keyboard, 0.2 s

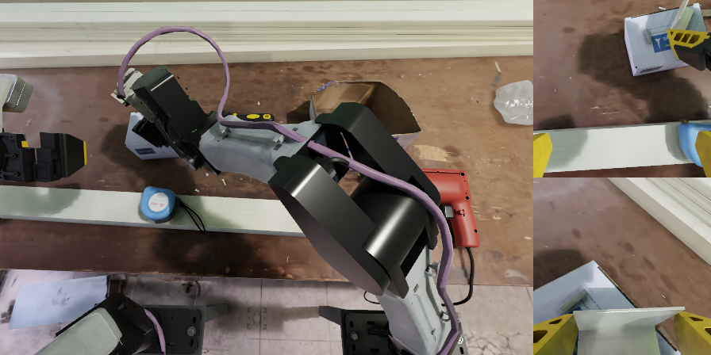R -241 436 350, -63 46 62, 59 -22 77, 62. L -348 345 208, 8 83 56, 99 -1 -11, 94. Camera 552, -2 91 41, 100 3 0

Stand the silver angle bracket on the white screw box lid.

R> d1 f2 x2
